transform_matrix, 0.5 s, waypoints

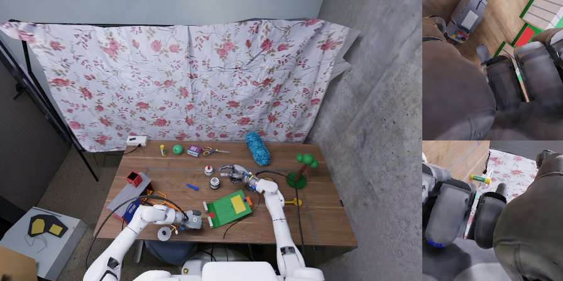R 595 3 217, -20 98 -6, -82 -13 56, 46, tips -62 -140 231, -59 -196 231, -26 -143 131, -7 -150 124, 12 -154 121. L 369 153 32, 35 6 -93, 21 -98 2, 47, tips -58 137 228, -58 194 228, -20 146 129, -1 149 124, 18 153 119. Camera -65 66 1251, 66 -1 -75, 0 -100 0
right matrix: -0.542 -0.816 -0.200 0.595 -0.163 -0.132 0.978 0.003 -0.824 0.563 -0.062 0.217; gripper: 0.046; thumb: -0.062 -0.140 0.231; index: -0.059 -0.196 0.231; middle: -0.026 -0.143 0.131; ring: -0.007 -0.150 0.124; little: 0.012 -0.154 0.121
left matrix: 0.913 0.210 0.351 0.369 0.203 -0.978 0.057 0.153 0.355 0.019 -0.935 0.032; gripper: 0.047; thumb: -0.058 0.137 0.228; index: -0.058 0.194 0.228; middle: -0.020 0.146 0.129; ring: -0.001 0.149 0.124; little: 0.018 0.153 0.119

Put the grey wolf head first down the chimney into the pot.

right matrix: -0.543 -0.815 -0.202 0.595 -0.163 -0.133 0.978 0.003 -0.824 0.563 -0.060 0.218; gripper: 0.048; thumb: -0.061 -0.141 0.231; index: -0.059 -0.195 0.231; middle: -0.026 -0.142 0.131
left matrix: 0.913 0.210 0.350 0.377 0.203 -0.978 0.057 0.154 0.355 0.019 -0.935 0.013; gripper: 0.005; thumb: -0.052 0.150 0.225; index: -0.052 0.180 0.226
